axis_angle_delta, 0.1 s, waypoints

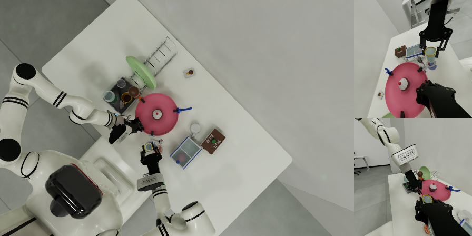R 264 -56 177, 43 76 -49, 88 -47 4, 35. L 299 30 121, 27 -51 -82, -93 7 -36, 4. Camera 368 -105 1354, 6 4 -100, 68 -73 1

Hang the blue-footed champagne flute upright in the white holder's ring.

right position: 0.5 0.3 -0.1; rotation: -0.77 0.53 -0.37 1.0; gripper: 2.1
left position: 0.0 0.0 0.0; rotation: -0.77 0.24 -0.59 0.6; gripper: 0.0
